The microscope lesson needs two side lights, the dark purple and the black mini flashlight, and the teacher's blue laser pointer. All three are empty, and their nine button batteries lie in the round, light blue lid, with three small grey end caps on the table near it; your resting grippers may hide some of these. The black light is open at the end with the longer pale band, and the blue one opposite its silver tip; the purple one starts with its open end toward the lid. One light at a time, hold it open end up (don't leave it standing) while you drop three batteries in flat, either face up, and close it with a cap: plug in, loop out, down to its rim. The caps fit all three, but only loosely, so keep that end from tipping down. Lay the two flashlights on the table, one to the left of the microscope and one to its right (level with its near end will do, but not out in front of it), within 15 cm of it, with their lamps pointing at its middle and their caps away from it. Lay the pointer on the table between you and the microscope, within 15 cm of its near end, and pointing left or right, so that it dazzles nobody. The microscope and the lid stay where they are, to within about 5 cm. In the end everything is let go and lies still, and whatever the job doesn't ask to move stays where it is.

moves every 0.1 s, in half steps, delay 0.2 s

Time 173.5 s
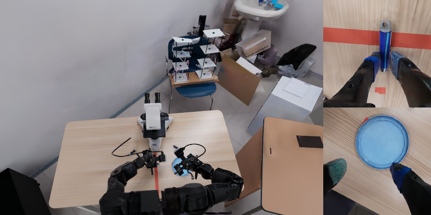C556 R524793342480594527579500561059e576725297 L480821351506600507514506401012e444745311

L507504505
L498504504
Le503506494
L496502498
L499502494
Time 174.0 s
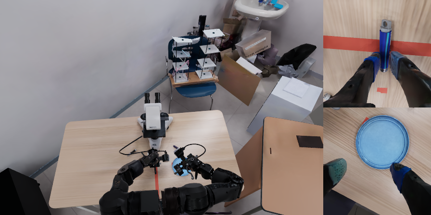C556 R524793342480594527579500561059e576725297 L482821353498600507513507401012e452744313

L499502494
L499502494
L500502496
L500502496
L500502496
L500502496
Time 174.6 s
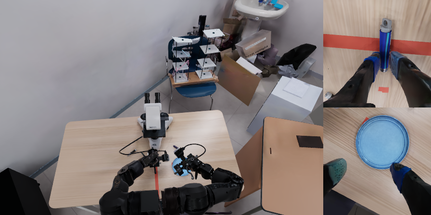C556 R524793342480594527579500561059e576725297 L482821353498600507513508401012e452745312

hold
hold
hold
L500500498500502500514
L500500498500502500512
L500500500500500500509
